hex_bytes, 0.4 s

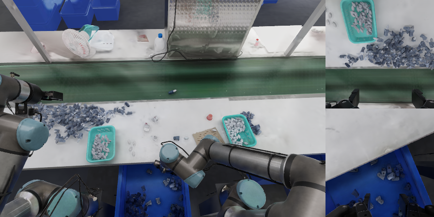R 30 993 241, 0 100 0, 93 0 -37, 52. L -467 618 450, -1 88 48, -100 1 -4, 87. Camera 1047, 1 84 55, 100 -1 0

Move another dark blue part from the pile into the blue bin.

D317DD78880980397A685800800800800800800002
